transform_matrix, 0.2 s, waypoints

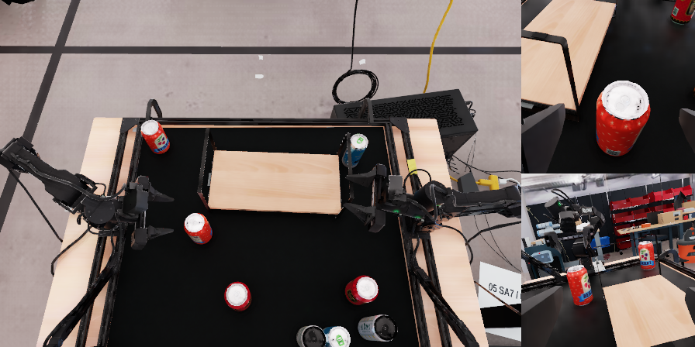R 29 -222 208, 22 97 9, 96 -20 -17, 80. L -28 243 180, 9 -86 -51, -99 -13 5, 80. Camera -306 -10 1045, 42 2 -91, 1 -100 -1
right matrix: 0.145 0.965 0.219 0.029 -0.119 -0.203 0.972 -0.222 0.982 -0.167 0.085 0.208; gripper: 0.080
left matrix: 0.103 -0.991 0.087 -0.028 -0.500 -0.127 -0.856 0.243 0.860 0.045 -0.509 0.180; gripper: 0.080

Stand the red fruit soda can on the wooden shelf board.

left matrix: 0.101 -0.990 0.096 -0.031 -0.577 -0.137 -0.805 0.243 0.810 0.026 -0.585 0.174
